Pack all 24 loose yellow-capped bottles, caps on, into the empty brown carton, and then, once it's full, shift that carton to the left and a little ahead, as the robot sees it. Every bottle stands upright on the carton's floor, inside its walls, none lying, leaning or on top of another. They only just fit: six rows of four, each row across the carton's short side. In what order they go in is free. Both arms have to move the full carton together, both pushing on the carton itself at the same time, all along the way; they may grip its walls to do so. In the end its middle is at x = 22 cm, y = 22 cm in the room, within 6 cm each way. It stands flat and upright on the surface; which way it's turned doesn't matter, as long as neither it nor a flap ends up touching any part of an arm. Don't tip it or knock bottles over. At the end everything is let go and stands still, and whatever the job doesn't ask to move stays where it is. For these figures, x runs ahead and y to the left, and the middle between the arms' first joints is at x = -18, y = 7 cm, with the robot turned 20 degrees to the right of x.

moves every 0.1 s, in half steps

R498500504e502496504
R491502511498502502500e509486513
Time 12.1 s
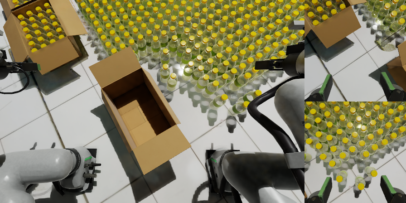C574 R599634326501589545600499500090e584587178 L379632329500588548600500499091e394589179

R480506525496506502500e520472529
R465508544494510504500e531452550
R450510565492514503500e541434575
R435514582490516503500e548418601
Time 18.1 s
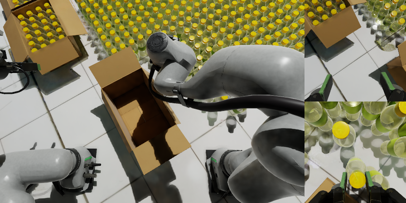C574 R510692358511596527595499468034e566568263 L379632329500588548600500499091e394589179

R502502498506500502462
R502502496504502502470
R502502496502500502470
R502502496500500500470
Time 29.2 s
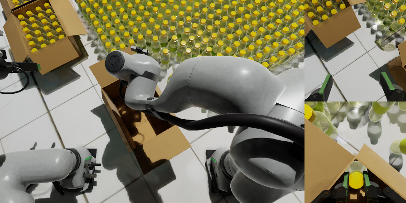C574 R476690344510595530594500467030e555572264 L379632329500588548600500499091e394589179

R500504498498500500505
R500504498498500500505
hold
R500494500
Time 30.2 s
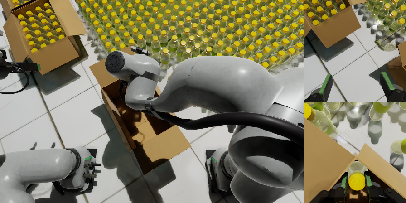C574 R476691344510595529594501467034e555572264 L379632329500588548600500499091e394589179

R502464494
R505436488
R507412484
R525410486498486496525
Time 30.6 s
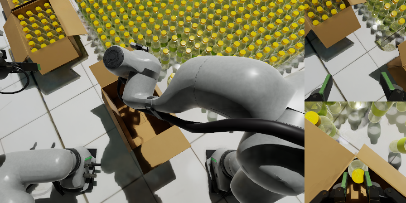C574 R476683344509595530594502466035e558570261 L379632329500588548600500499091e394589179

R545420487498474496525
R573450491498464496523
R597478492498462494514
R609496493498460496505
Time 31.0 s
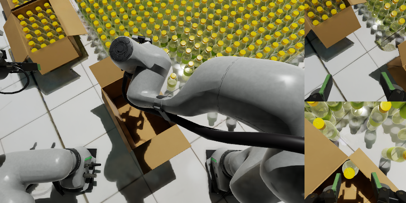C574 R483674344506595531598500481060e565566255 L379632329500588548600500499091e394589179

R609506493498458498500
R607510491498456500500
R605510491500456500500
R603512488500456500500
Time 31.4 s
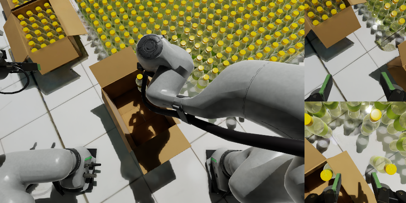C574 R498674345500595530600500500060e573563250 L379632329500588548600500499091e394589179

R599514488500458500500
R573512487500468500500
R563512488502470500500
R555514489502470500500
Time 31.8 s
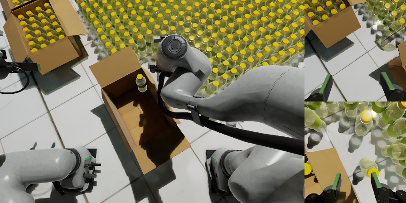C574 R509676345495595530599500516060e579562245 L379632329500588548600500499091e394589179

R551514491502472500500
R547514493500470500500
R540512495500470500500
R532510494502470500500
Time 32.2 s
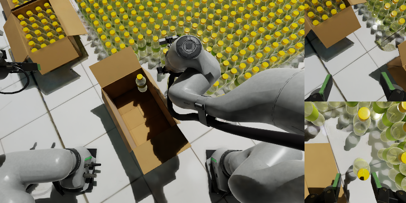C574 R515678345492595529596500528060e582562244 L379632329500588548600500499091e394589179

R522506493502478500500
R517508491502482500500
R515510491500484500500
R515512491500484502500
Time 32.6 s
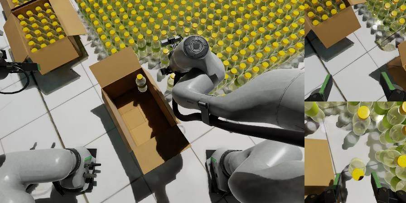C574 R518679346490595528594500535060e583562243 L379632329500588548600500499091e394589179

R515514491500484502500
R512510493502486502500
R507506490502490500500
R503502490502492500500
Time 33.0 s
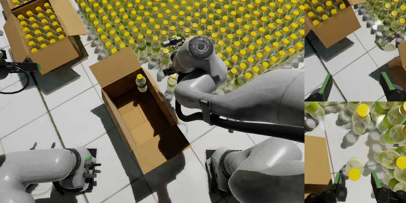C574 R520680346488595528592500539060e584562244 L379632329500588548600500499091e394589179

R499502490502494500500
R499500492502494500500
R501502492500494500500
R500500494
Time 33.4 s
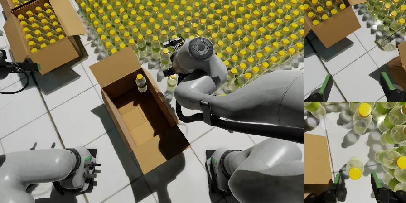C574 R520681345488595528592500540060e584562243 L379632329500588548600500499091e394589179

R500500496
hold
hold
hold
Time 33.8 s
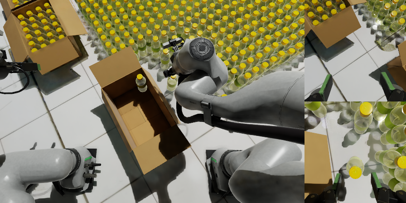C574 R520680344487595528591500541060e584562243 L379632329500588548600500499091e394589179

hold
hold
R498516502
R494530504
R494542504
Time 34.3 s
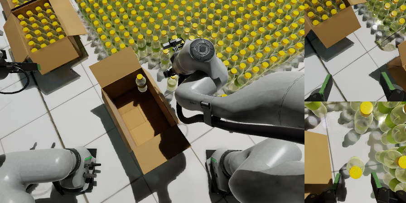C574 R520682344487595528591500542060e584562243 L379632329500588548600500499091e394589179

R496548506
R496548508
R496544508
R496540508
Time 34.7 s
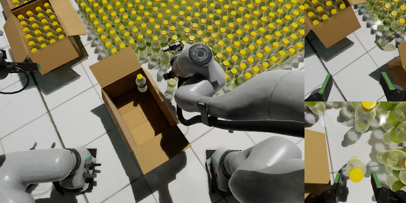C574 R519687344487595528591500542060e581562246 L379632329500588548600500499091e394589179

R496536508
R498532506
R498530506
R498524506
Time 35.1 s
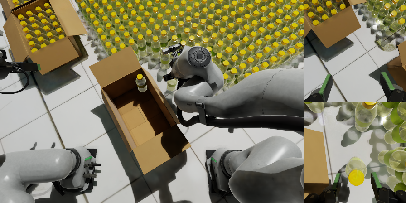C574 R519690344487595528591500542060e580562248 L379632329500588548600500499091e394589179

R498518506
R498514506500502500460
R498512506500502500460
R498510504500502500460
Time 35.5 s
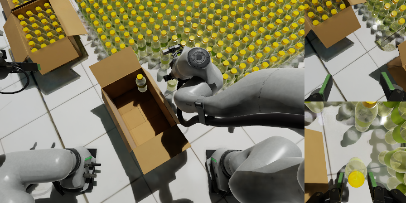C574 R519692344487595528591500542043e579562249 L379632329500588548600500499091e394589179

R498506504500502498460
R498502504500502500461
R498500504500502500470
R498500504500502500470
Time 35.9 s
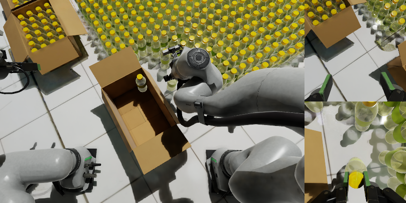C574 R519692344487595528591500542030e578563250 L379632329500588548600500499091e394589179

R498500504500500500470
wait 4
R500482500
R500464498
R500430498500494498490
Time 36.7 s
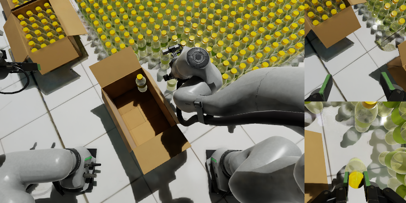C574 R519692345487595528591500541030e579563250 L379632329500588548600500499091e394589179

R500398496500488498490
R503356492500480500490
R505326488500476502490
R507358484500480502490
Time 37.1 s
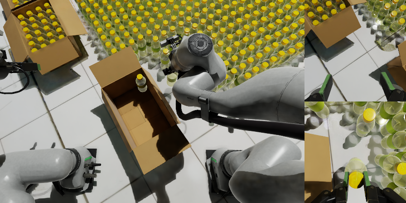C574 R518677347487595527588499547030e584562243 L379632329500588548600500499091e394589179

R503354480500478502490
R500354476500476502490
R484340473498474502490
R470328472498472502490
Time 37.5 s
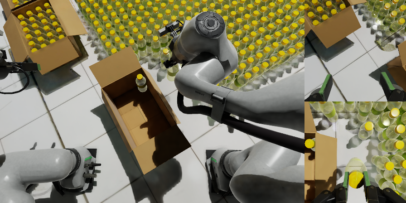C574 R517657346484595526584498555030e592562236 L379632329500588548600500499091e394589179

R444332466498472504490
R424344461498472504490
R418376461498470502490
R418404461498470500490
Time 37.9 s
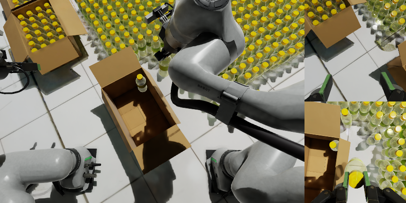C574 R506637342480595524577500564030e594562234 L379632329500588548600500499091e394589179

R420426465498470500490
R422438469498472498490
R418448473498472498490
R414454472498472498490
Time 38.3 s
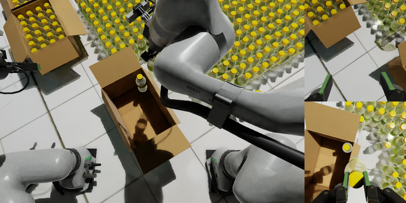C574 R494630338477595522568499573030e591562236 L379632329500588548600500499091e394589179

R410466472498472500490
R410478470498472500490
R410488470498470500490
R410494470498470498490
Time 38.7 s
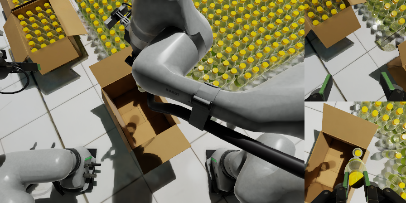C574 R480630333475595519559499581030e585561240 L379632329500588548600500499091e394589179

R410498472498470500490
R409500474498472500490
R409502476500472500490
R407502476500472502490
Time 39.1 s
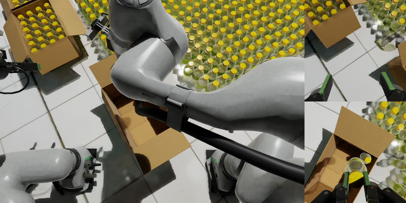C574 R467633329475596515549499587030e577562244 L379632329500588548600500499091e394589179

R405504476500472502490
R405502478500472504490
R431496488502478504490
R437494490502480504490
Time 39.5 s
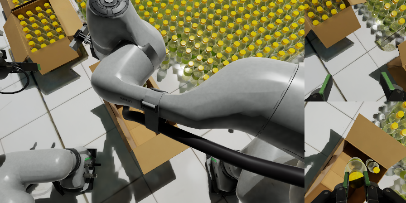C574 R455637326474596512540500592030e570563248 L379632329500588548600500499091e394589179

R442490490502480504490
R445488488502480504490
R456484491502484506490
R462486492502484506490
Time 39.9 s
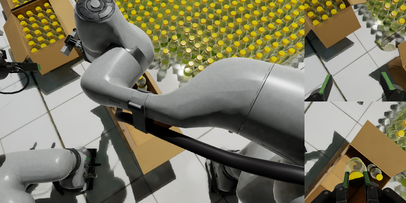C574 R449639324473596510534499594030e565565250 L379632329500588548600500499091e394589179

R468486494500482506490
R470486492500482504490
R476484494500484504490
R478484495502486504490
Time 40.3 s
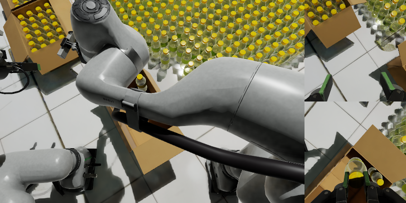C574 R445641324472596508528500596030e562566251 L379632329500588548600500499091e394589179

R480486493500488504490
R483488491500488504490
R481488491500488504490
R482488493502490504490
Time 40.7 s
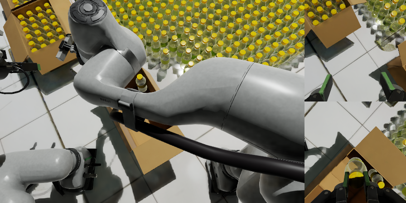C574 R443642323473596507525500597030e561566252 L379632329500588548600500499091e394589179

R486482495502492506490
R490480495502492506490
R494476498502494506490
R494476496500494506490
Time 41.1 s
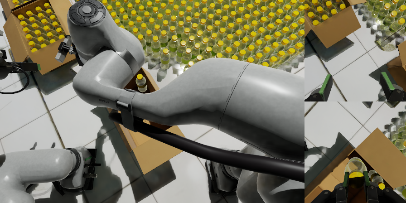C574 R442643323472596507524500597030e560567252 L379632329500588548600500499091e394589179

R494476496500494506490
R496476496500494506490
R498478498
R502482498
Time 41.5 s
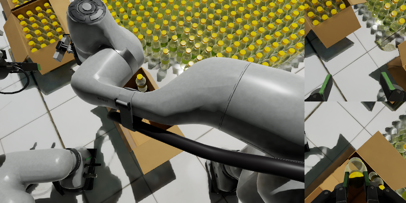C574 R441641323470595507522500598030e560567252 L379632329500588548600500499091e394589179

R506488498
R508494499
R508498499
R508502499
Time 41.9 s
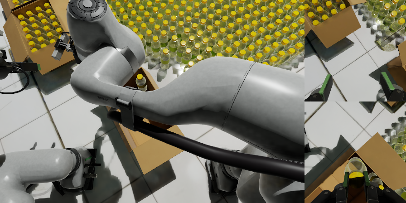C574 R441639323469595507522500598030e561566252 L379632329500588548600500499091e394589179

R506504496
R506504496
R504504494
R504502496
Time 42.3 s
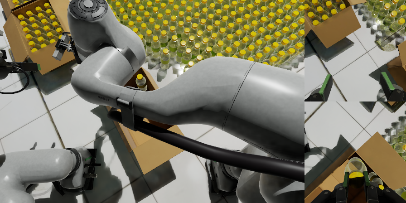C574 R442640323469595507522500598030e561566252 L379632329500588548600500499091e394589179

R502502496
hold
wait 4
R500512502
R502526502
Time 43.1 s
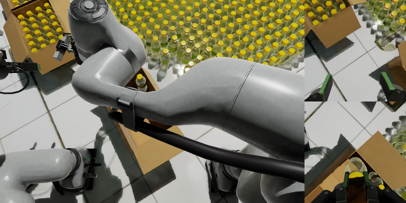C574 R442641322470595506522500598030e561566252 L379632329500588548600500499091e394589179

R500546502
R496562504
R488580505
R481592509
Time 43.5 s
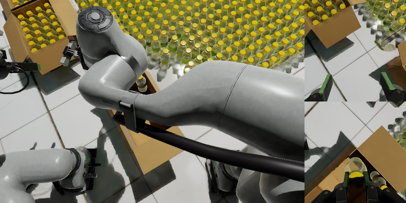C574 R443649321471595505522501598030e561566252 L379632329500588548600500499091e394589179

R477602511
R477604513
R479604513
R481602513
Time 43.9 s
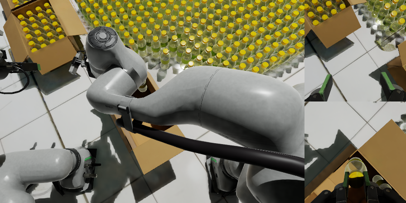C574 R442664322471595505522501598030e556568255 L379632329500588548600500499091e394589179

R483602511
R485600511
R487572509
R487564509
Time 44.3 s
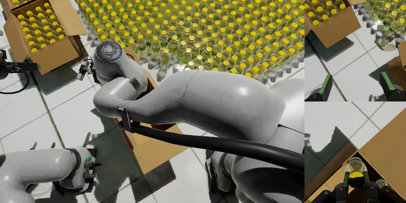C574 R442677322471596505522501598030e552571257 L379632329500588548600500499091e394589179

R487556509
R485550509
R488548507
R488544507
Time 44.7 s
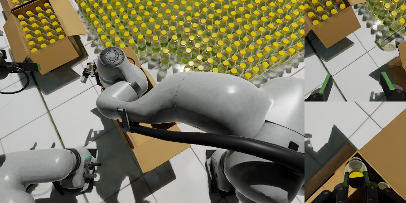C574 R442683322471595505522501598030e550572259 L379632329500588548600500499091e394589179

R488540507
R488532507
R488528507
R488526507
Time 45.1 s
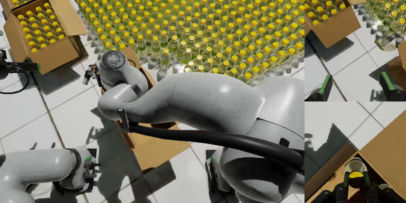C574 R442687322471595505522501597030e548574260 L379632329500588548600500499091e394589179

R488526507
R488522507
R488522507
R488520507
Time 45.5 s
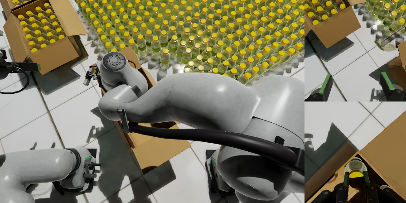C574 R442690322471595505522501597030e547574260 L379632329500588548600500499091e394589179

R488516507
R490514507
R490510507
R490510507
R490510505
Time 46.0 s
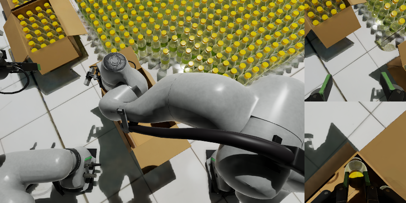C574 R442690322471595506522501598030e547575261 L379632329500588548600500499091e394589179

R488510505
R490508505
R492506503
R494506504
